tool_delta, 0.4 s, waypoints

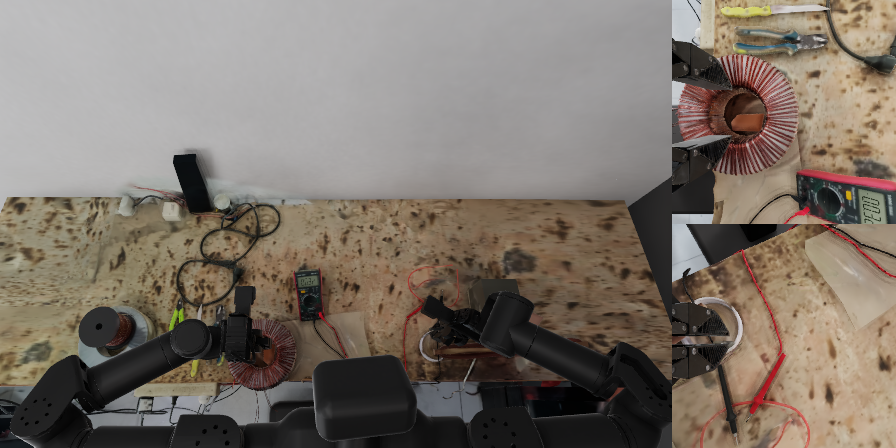R 324 1165 235, -19 98 11, 45 -1 89, 9. L -197 1101 181, 0 99 10, 100 0 3, 52. Camera 1257, 2 89 45, 100 -2 0

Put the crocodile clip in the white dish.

R479479547499481511491 L503502485500504501508
